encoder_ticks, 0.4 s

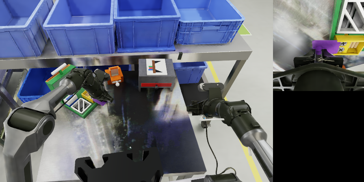R joints -3 56 -40 -2 38 2, 266 -323 160, 64 -6 -77, 9 100 0, 64. L joints -25 120 -97 -9 52 21, 442 73 65, 26 -23 -94, 66 75 -1, 15. Camera -116 -6 739, 65 -9 -76, -14 -99 0
2009,2680,1596,2027,2483,2073,64,1769,3414,944,1951,2635,2283,15

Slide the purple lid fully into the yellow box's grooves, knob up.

2009,2680,1596,2027,2483,2073,64,1810,3440,904,1935,2655,2324,0
